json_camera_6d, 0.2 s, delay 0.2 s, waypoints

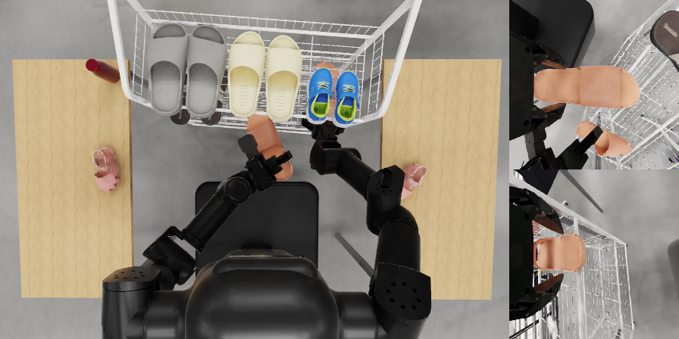R 255 -210 1352, 11 -54 83, -99 -17 1, 95. L 79 -35 1299, 27 -21 94, 83 -45 -34, 82. Camera 1109, -1 6 -100
{"right": {"position": [0.255, -0.210, 1.352], "rotation": [-0.134, 0.824, 0.551, -0.985, -0.170, 0.015], "gripper": 0.095}, "left": {"position": [0.079, -0.035, 1.299], "rotation": [-0.491, -0.869, -0.060, 0.830, -0.446, -0.336], "gripper": 0.082}}

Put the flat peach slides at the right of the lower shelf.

{"right": {"position": [0.246, -0.179, 1.309], "rotation": [-0.137, 0.825, 0.549, -0.986, -0.166, 0.005], "gripper": 0.095}, "left": {"position": [0.079, -0.036, 1.299], "rotation": [-0.490, -0.869, -0.062, 0.831, -0.445, -0.335], "gripper": 0.070}}
